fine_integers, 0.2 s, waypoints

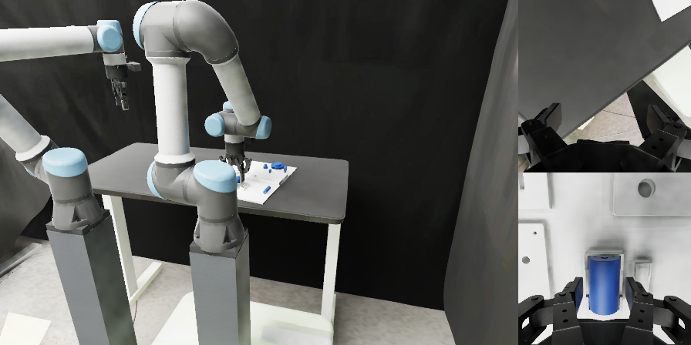R 386 -180 45, 0 0 -100, -19 -98 0, 43. L 330 253 326, 2 1 -100, -67 -74 -3, 85. Camera -807 -576 585, 90 22 -38, 24 -97 -1
38599,-18047,4471,31236,-2997,0,4291,33032,25321,32640,-29137,11145,-259,8496

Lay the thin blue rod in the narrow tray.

38565,-18068,5860,31236,-2996,7,4333,33031,25323,32636,-29137,11145,-258,8500
